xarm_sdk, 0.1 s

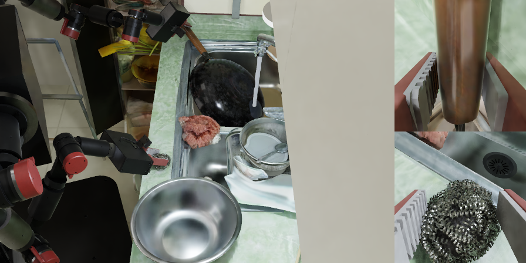R 357 -162 36, 80 12 -59, 24 -96 13, 43. L 613 419 33, 68 42 -60, -67 3 -74, 24. Camera 182 -1050 1076, 21 66 -72, 95 -31 0
right.set_servo_cartesian([357.2, -162.2, 35.9, 167.4, -52.7, 24.2])
right.set_gripper_position(522)
left.set_servo_cartesian([613.1, 418.9, 32.9, -129.1, 17.8, -72.3])
left.set_gripper_position(295)

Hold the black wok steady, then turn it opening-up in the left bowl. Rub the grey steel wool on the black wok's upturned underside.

right.set_servo_cartesian([379.7, -158.2, 76.3, 168.2, -52.8, 23.6])
right.set_gripper_position(388)
left.set_gripper_position(0)
